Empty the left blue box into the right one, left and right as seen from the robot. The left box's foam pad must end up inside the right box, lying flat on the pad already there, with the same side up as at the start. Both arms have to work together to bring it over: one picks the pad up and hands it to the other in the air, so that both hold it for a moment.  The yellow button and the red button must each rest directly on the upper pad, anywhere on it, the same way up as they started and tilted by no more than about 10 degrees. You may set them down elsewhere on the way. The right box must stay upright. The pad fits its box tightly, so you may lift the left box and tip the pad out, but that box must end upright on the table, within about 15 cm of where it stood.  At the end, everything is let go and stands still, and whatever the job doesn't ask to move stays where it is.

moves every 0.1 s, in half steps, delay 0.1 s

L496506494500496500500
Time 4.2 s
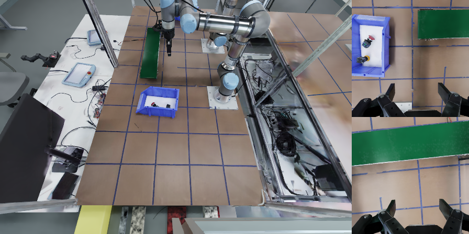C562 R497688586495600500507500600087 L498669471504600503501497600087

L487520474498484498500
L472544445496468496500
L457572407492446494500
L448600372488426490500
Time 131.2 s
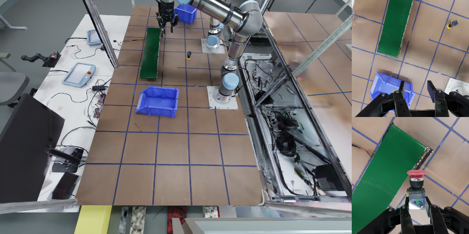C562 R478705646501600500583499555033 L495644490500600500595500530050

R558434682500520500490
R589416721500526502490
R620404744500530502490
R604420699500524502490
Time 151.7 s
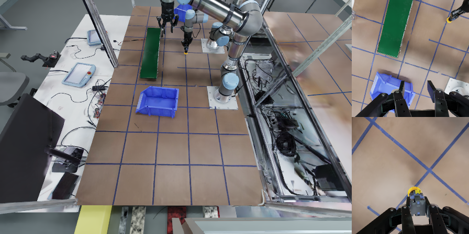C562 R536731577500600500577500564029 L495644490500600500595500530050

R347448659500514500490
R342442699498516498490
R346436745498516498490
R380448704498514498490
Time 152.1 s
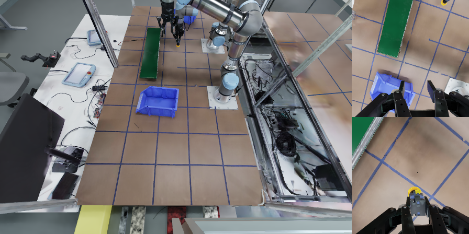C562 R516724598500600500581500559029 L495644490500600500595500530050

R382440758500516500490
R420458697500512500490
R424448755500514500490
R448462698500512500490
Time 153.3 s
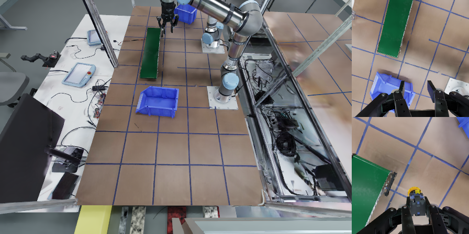C562 R496706681501600500589500545029 L495644490500600500595500530050

R574460746500512500490
R605456771500514500490
R591464721500512500490
R615462732500512500490
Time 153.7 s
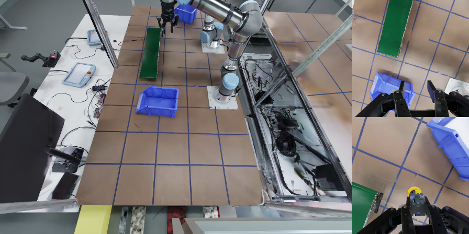C562 R503701710500600500591500541029 L495644490500600500595500530050

R629464722500512500490
R605472671498510500490
R609474661498510500490
R600478635498508500490
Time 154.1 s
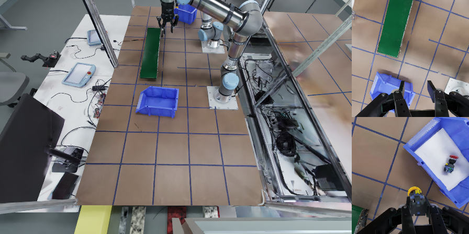C562 R517697736500600500593500536029 L495644490500600500595500530050

R583484607500506500490
R560490574
R537496545
R521500523
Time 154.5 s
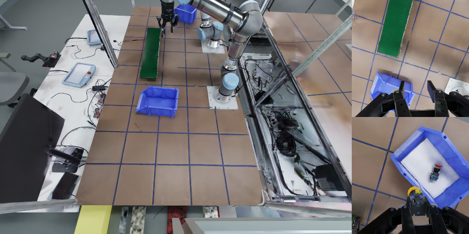C562 R527694749500600500594500534029 L495644490500600500595500530050

R510502512
R506502506
hold
hold
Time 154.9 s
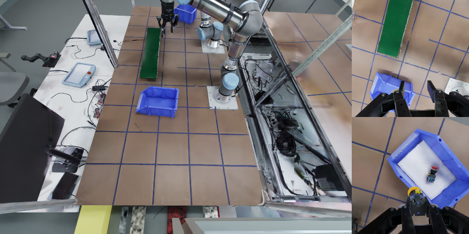C562 R529694752500600500594500534029 L495644490500600500595500530050

R496500496
R496500496
R496500496
R496500496
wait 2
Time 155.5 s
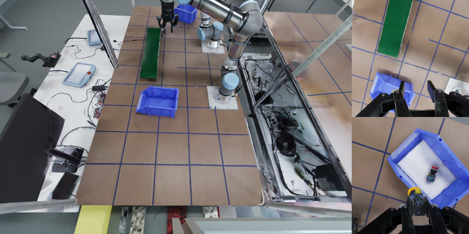C562 R529694752500600500594500534029 L495644490500600500595500530050

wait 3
R495538534500502500490
R487626606500506500490
R481718671500510500490
R485700657500510500490
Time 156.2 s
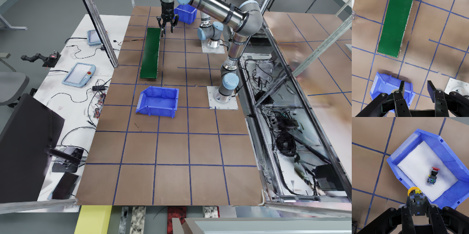C562 R528700756500600500594500533029 L495644490500600500595500530050

R489702644500510500490
R495640596500508500490
R498592562
R501552536
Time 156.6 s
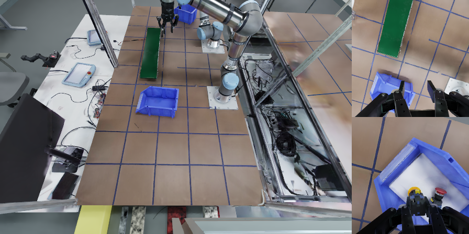C562 R526723773500600500596500529029 L495644490500600500595500530050

R501526520
R500512510
R500506506
R502502504
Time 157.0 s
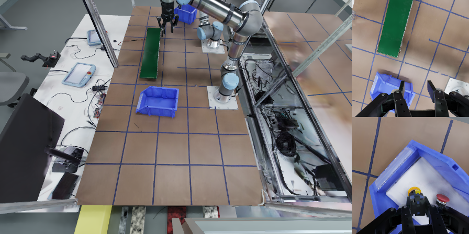C562 R526727776500600500596500528029 L495644490500600500595500530050

hold
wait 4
R498510498
R498522498
R498522498
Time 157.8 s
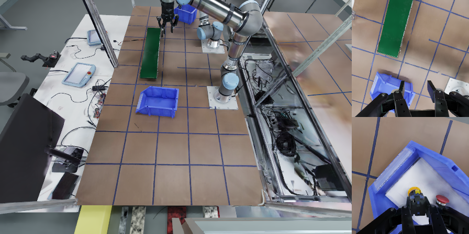C562 R526728776500600500596500528029 L495644490500600500595500530050

R500534498
R500540498
R500534498
R500526498500498500525
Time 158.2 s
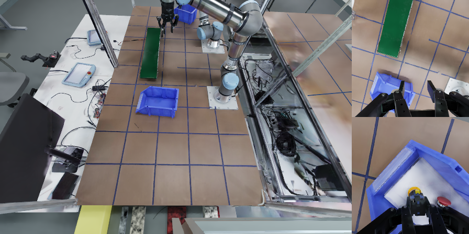C562 R526731777500600500596500528029 L495644490500600500595500530050

R500518498500498500525
R500510496500498500525
R500508496498500500525
R500506496498500500522
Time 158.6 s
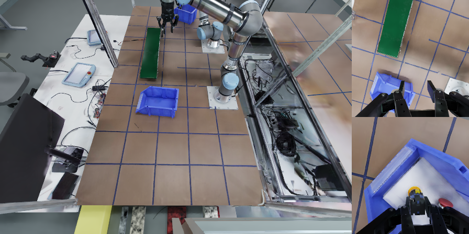C562 R526733777500600501596500528039 L495644490500600500595500530050

R498504498498500500507
R498504498
hold
hold
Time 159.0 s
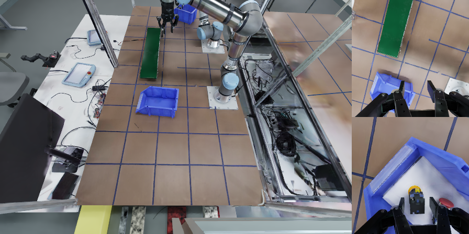C562 R526734776500600500596500528054 L495644490500600500595500530050

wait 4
R500486500
R502474500
R502464500
R502454500
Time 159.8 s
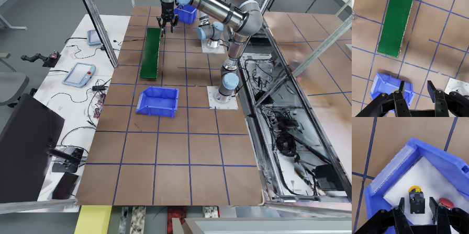C562 R526733776500600499596500528053 L495644490500600500595500530050

R502458500
R500456500
R500454500
R500452500
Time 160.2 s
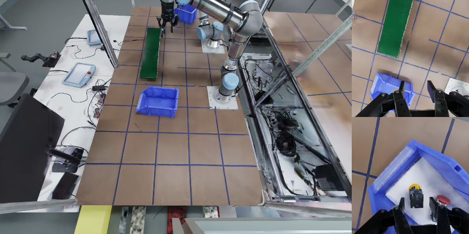C562 R526728776500600499596500528053 L495644490500600500595500530050

R502448500
R502446500
R502446500
R502444500
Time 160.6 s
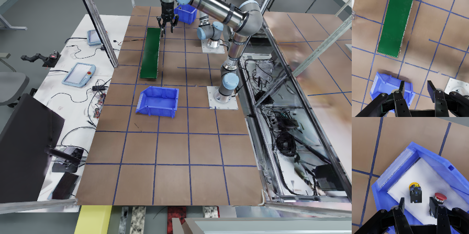C562 R526723776500600499596500528053 L495644490500600500595500530050

R502448502
R502448502
R502448502
R502448502
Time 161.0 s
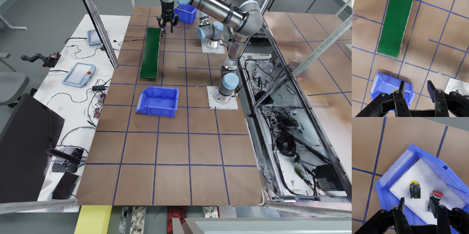C562 R526717776500600499596500528053 L495644490500600500595500530050

R502446500
R502456500
R502466500
R502478500
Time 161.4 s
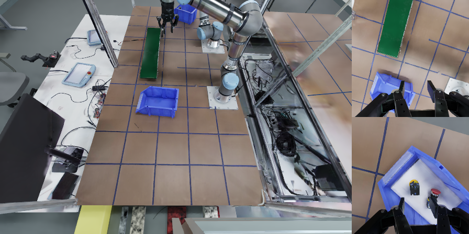C562 R526712776500600499596500528053 L495644490500600500595500530050

R502486500
R502490500
R502494500
R502494500
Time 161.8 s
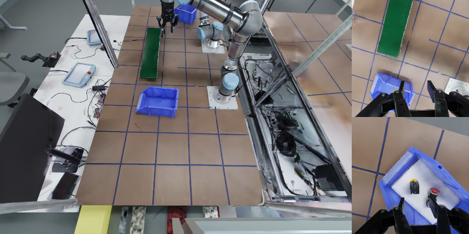C562 R526710776500600499596500528053 L495644490500600500595500530050

R502496502
hold
hold
hold
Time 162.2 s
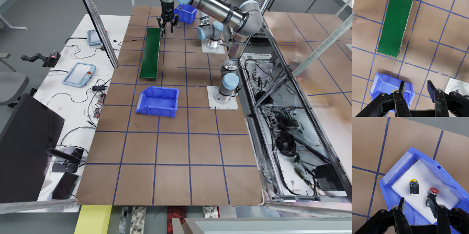C562 R526709776500600500596500528053 L495644490500600500595500530050

hold
hold
hold
hold
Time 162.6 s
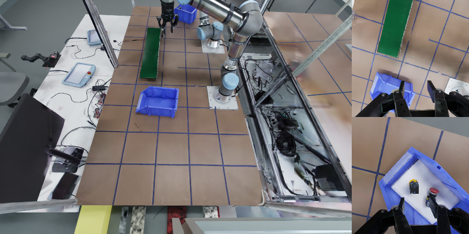C562 R526709776500600500596500528053 L495644490500600500595500530050

hold
hold
hold
hold
